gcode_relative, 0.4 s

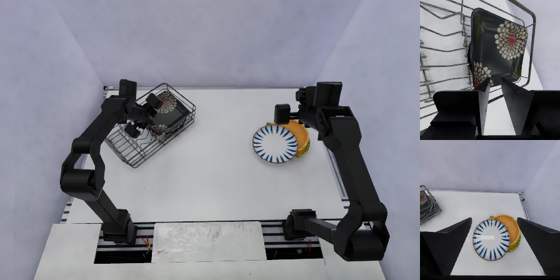R 353 -302 297, 78 2 -63, 3 -100 1, 85. L 436 233 150, 46 -26 -85, 57 -64 51, 19. Camera -103 3 852, 52 -1 -85, -2 -100 0

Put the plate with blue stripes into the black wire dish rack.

T2 G91 G1 X-34.0 Y-104.1 Z-5.7 A-5.3 B-1.2 C-5.2 S28.5
